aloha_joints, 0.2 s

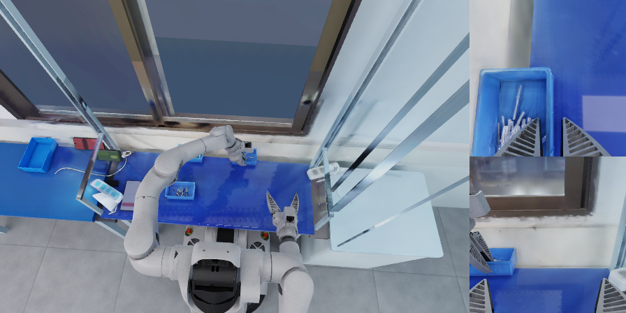R joints -144 4 8 -166 5 -25 7, 349 -255 196, 92 1 -39, 0 -100 -2, 119. L joints -12 9 103 -59 -41 38 -46, 585 -83 41, 7 -31 -95, -100 -1 -7, 22. Camera -99 -42 1415, 46 1 -89, 5 -100 1
[-0.209, 0.157, 1.803, -1.032, -0.711, 0.663, -0.811, 0.18, -2.518, 0.077, 0.142, -2.893, 0.086, -0.430, 0.124, 0.99]

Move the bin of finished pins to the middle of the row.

[-0.208, 0.146, 1.810, -1.016, -0.702, 0.653, -0.819, 0.00, -2.518, 0.077, 0.142, -2.893, 0.086, -0.430, 0.124, 0.99]
